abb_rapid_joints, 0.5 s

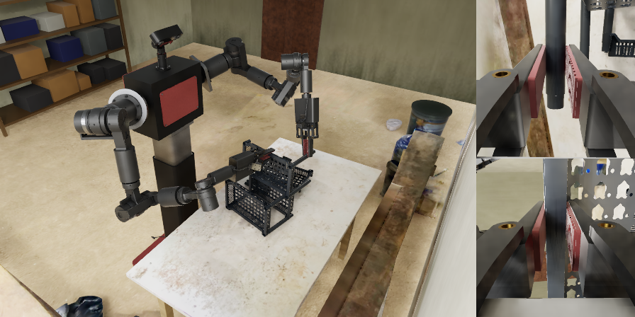R joints -77 92 113 -106 86 79 29, 481 3 345, 18 98 -12, -2 -12 -99, 15. L joints 1 80 -60 -62 -55 101 42, 611 73 355, 28 -32 -91, -92 18 -34, 17. Camera 1064 -1096 1165, -46 68 -56, 83 56 0
T_ROB_R: MoveAbsJ [-76.8,92.5,113.4,-106.2,86.3,78.8,29.0], vmax, fine, tool0;
T_ROB_R: g_MoveTo 14.7;
T_ROB_L: MoveAbsJ [0.9,80.5,-60.0,-62.2,-54.6,100.8,41.7], vmax, fine, tool0;
T_ROB_L: g_MoveTo 16.5;

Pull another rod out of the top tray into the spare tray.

T_ROB_R: MoveAbsJ [-76.7,92.3,113.6,-106.1,86.4,78.8,28.9], vmax, fine, tool0;
T_ROB_R: g_MoveTo 0.0;
T_ROB_L: MoveAbsJ [4.9,73.9,-63.3,-66.3,-56.8,103.0,47.0], vmax, fine, tool0;
T_ROB_L: g_MoveTo 10.6;
